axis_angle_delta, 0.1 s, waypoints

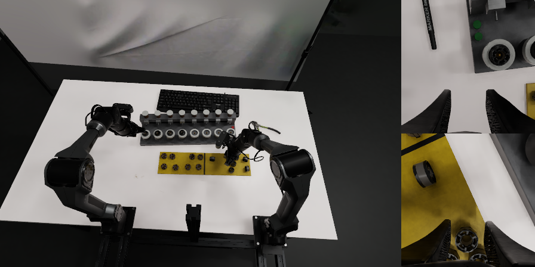R 317 -137 47, 12 26 -96, 92 -40 0, 33. L 339 301 139, 25 -1 -97, -4 -100 0, 33. Camera -131 -20 983, 50 1 -86, 6 -100 2

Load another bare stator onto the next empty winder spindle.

right position: -0.2 -0.9 -0.3; rotation: 0.66 -0.64 0.40 0.8; gripper: 3.2
left position: -0.1 -0.1 -0.1; rotation: -0.09 0.01 -1.00 0.5; gripper: 3.3
